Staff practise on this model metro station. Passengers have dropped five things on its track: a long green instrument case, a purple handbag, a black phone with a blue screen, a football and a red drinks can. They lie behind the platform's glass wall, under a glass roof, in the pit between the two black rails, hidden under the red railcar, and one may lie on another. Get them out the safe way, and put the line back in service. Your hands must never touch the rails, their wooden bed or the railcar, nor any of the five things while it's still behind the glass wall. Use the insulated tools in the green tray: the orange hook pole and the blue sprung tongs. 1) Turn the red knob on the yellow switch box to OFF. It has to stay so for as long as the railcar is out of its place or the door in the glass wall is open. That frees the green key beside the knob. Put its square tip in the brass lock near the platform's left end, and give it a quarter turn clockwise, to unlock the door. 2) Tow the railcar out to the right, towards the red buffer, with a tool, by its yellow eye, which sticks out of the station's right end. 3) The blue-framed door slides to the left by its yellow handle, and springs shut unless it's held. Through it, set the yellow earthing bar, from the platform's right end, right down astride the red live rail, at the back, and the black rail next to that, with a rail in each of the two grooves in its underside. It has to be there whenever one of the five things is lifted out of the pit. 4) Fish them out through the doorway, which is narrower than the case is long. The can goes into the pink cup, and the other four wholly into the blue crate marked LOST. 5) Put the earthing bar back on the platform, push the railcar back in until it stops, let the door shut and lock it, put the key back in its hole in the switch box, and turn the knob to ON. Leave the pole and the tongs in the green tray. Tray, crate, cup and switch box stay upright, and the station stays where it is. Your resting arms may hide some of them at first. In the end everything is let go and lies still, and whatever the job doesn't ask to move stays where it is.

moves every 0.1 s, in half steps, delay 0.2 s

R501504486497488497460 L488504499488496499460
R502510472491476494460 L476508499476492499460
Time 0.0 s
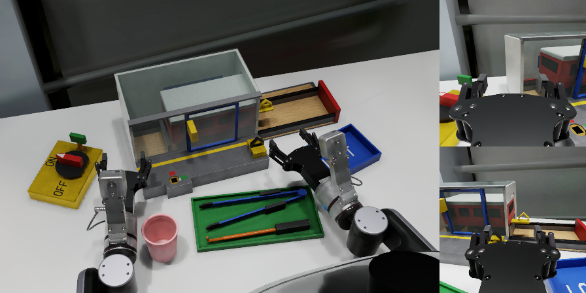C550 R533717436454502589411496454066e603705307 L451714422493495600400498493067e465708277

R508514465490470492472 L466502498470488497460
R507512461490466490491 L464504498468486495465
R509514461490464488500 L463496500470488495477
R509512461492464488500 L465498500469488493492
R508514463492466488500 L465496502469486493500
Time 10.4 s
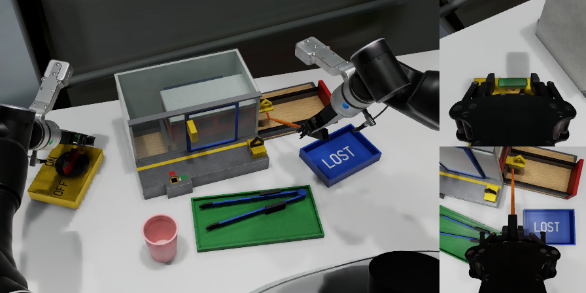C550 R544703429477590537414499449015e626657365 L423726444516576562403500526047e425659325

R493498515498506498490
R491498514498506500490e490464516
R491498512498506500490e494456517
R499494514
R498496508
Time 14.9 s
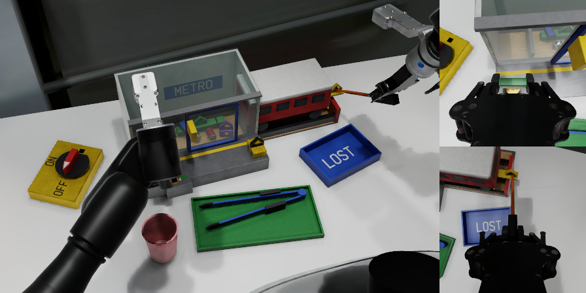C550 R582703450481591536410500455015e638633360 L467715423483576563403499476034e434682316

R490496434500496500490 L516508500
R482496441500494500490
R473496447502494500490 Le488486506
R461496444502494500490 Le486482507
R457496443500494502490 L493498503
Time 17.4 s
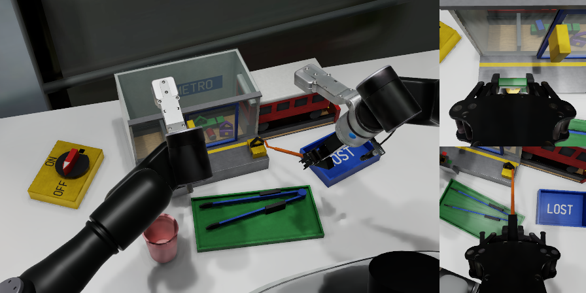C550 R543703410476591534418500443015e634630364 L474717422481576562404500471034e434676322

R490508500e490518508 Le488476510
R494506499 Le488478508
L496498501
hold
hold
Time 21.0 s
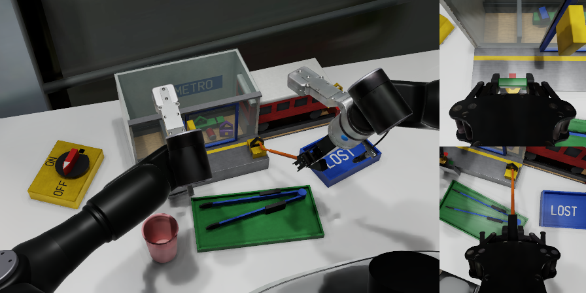C550 R540705410476591534418500443015e632632366 L475724422483580558404500472034e430666326

L502498500500538500490
L502498500502538500490
L500498500502538500490
L500498500500538500490
L502498500500538500490
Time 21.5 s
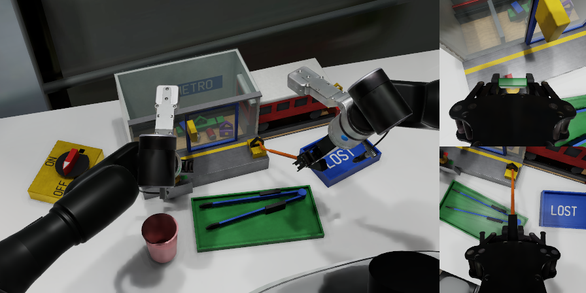C550 R540705410476591534418500443015e632632366 L475724423504580560400500507034e423660321

L502498500500538500490
L502498500500538500490
L502498500500538500490
L502498500500538500490
L502498500500538500490
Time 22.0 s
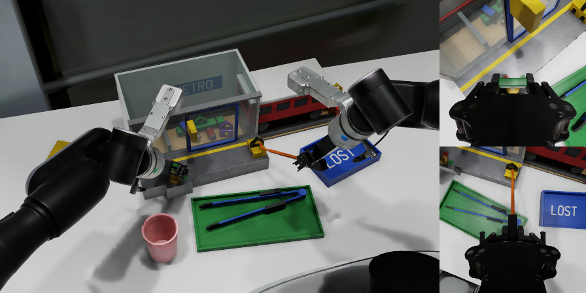C550 R540705410476591534418500443015e632632366 L476724422525580555409500542034e419654319

L502498500500538500490e504486511
L502498502500538500490e509488516
L503498503500536500490
L504498501502538502490
L504498501502538502490
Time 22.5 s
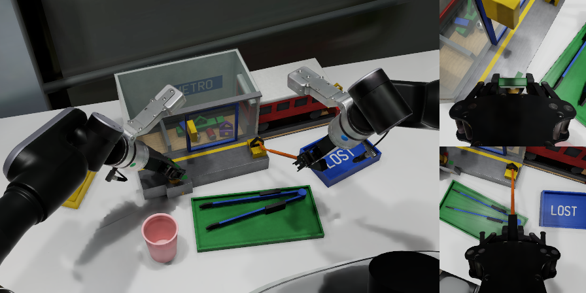C550 R540705410476591534418500443015e632632366 L476724422543580543429500571034e420649322

L504498501500538500490
L504498501500538500490
L504498501500538502490
L504500501500540502490
L503500503500540500490
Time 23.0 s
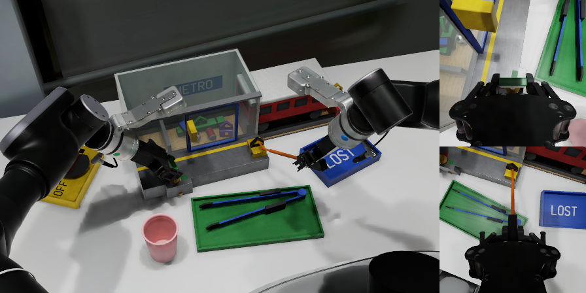C550 R540705410476591534418500443015e632632366 L476724421555579526458500591034e426646329

L503500503500538500490
L505502503500520502490
L505502503
L503502503
L503502503
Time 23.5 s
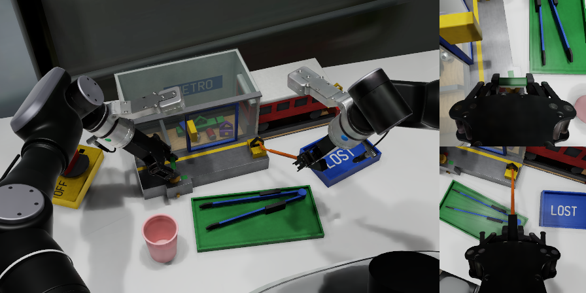C550 R540705410476591534418500443015e632632366 L477724421560580509485500599034e436647338

L503502503
L505502503
L505502503
L503502503
L503502503
L505502503
L505502503
L505502503
L503502503
L502498502502502500514
L500494502502502500510
L488480499500500500508
L474466496
L478468497503490497500
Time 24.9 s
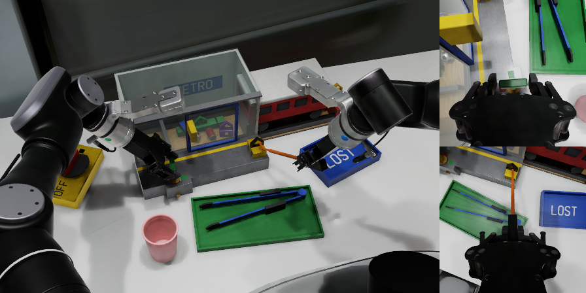C550 R540705410476591534418500443015e632632366 L476723421560580509485500599042e435647337

L490476498504478493500
L499484496503472488500
L505484497505468487500
L510488500505468485500
L515492499505468485500
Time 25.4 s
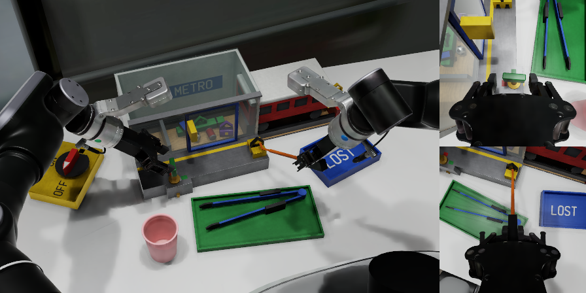C550 R540705410476591534418500443015e632632366 L473717421562575521468500595043e426645330

L516496502507466487500
L518496502509468488500
L520496502509468488500
L520498504509466488500
L522498503511466488500
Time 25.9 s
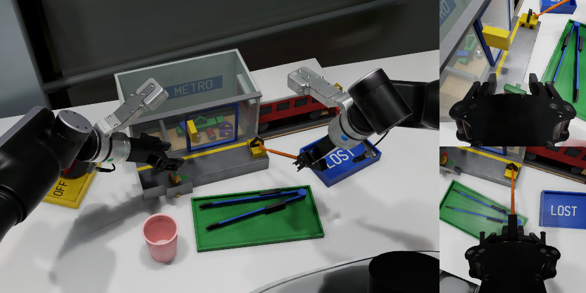C550 R540705410476591534418500443015e632632366 L477715423560565546439499580043e417648318

L522498503511468488500
L524498503511468488500
L521498505512468490500
L517500498507482495500
L515498497505486495500
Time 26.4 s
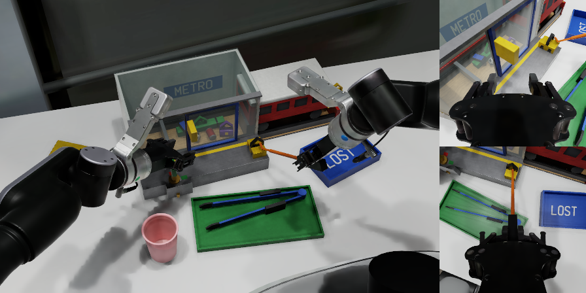C550 R540705410476591534418500443015e632632366 L481714426547553571417500555043e414655311

L511494507509480496500
L518498504509480496500
L522498503510480494500
L520496504512478494500
L518498502507486497500
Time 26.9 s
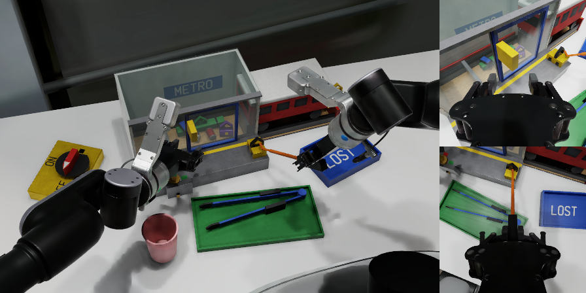C550 R540705410476591534418500443015e632632366 L483714427534546582408500538043e415660310

L515498499
L506494501
L504496501
L502496500
L502496502
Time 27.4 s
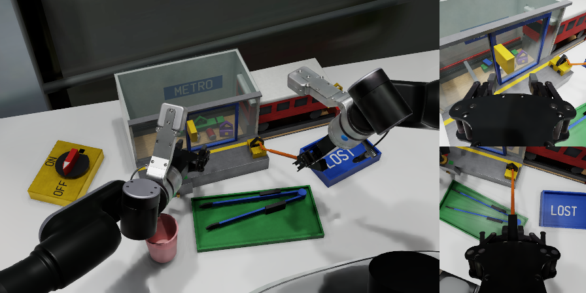C550 R540705410476591534418500443015e632632366 L485714427528543586405500531043e417663310

hold
hold
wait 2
L500500518500500500489
L498500536500500500489
L495498542500500500492
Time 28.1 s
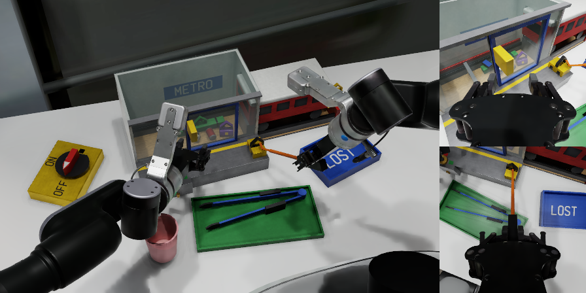C550 R540705410476591534418500443015e632632366 L486713428528542586405500531041e417663311

L493496539
L484496519
L475496503
R494500509 L451498489
R488500516 L432498483
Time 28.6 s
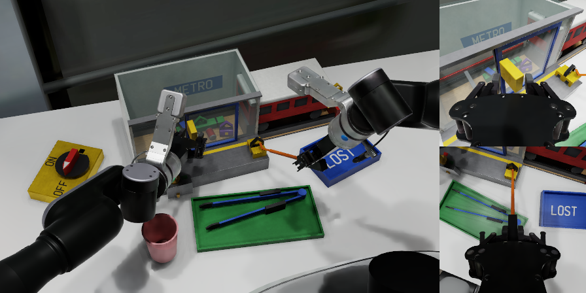C550 R540705410476591534418500443015e632632366 L484713435529542586405500532032e419663314

R486500517 L418498482
R486500515 L423498485
R492500510 L446498492e486498470
R497494503 L454498494e489502475
R500490500e502510498 L452498493
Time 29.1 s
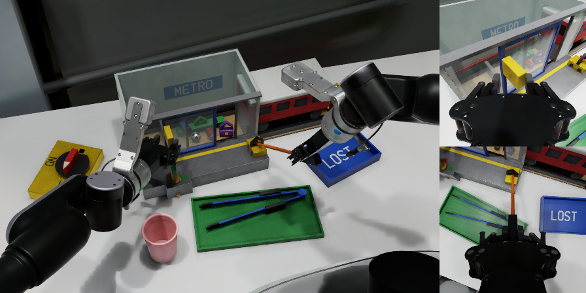C550 R538705414476591534418500443015e629632368 L472713430530543585405501533032e414661306

R500486500e505510497 L452498493
R498492498 L458498495
R498494498 L466498497
R501492496502498500490 L470498497
R501488496 L471498500
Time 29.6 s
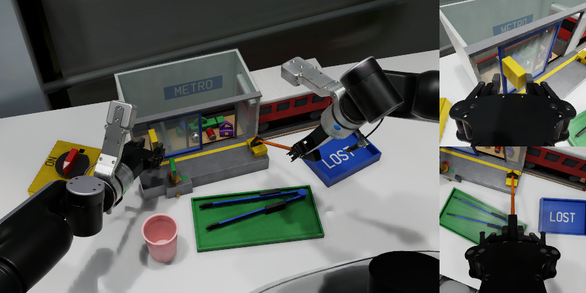C550 R538703414476591534418500443015e629633368 L464713428530543586405501532032e412660302

R500486498 L471498500
R500484498502500502490 L471498500
R500484498 L470498497
R498490500 L475498501
R498494500 L481498502
